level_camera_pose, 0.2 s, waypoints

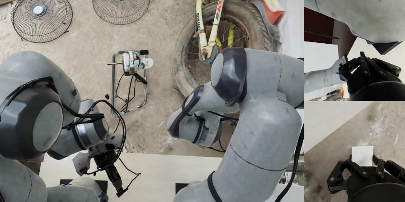R 183 1133 189, -8 99 -11, -80 0 59, 77. L -113 927 -68, 34 45 -82, -39 86 32, 3. Camera 1141, 0 96 27, 100 0 0
R546783297492599489420500559077 L472732233534545418461586532003

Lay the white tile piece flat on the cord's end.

R546776297491599490419499559038 L472732233533545417461586532000
